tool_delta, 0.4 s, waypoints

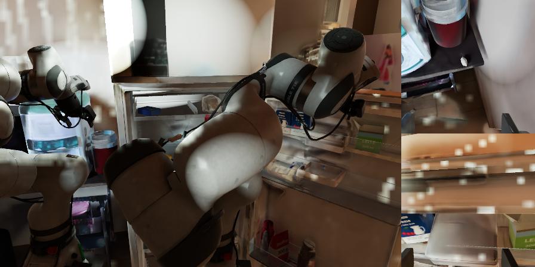R 407 179 771, 39 58 72, 80 17 -57, 89. L -494 294 1019, 3 87 50, 100 -2 -4, 89. Camera 812, 0 30 95, 100 0 0

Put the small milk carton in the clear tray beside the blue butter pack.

R493558473486497481499 L500500500500500500501
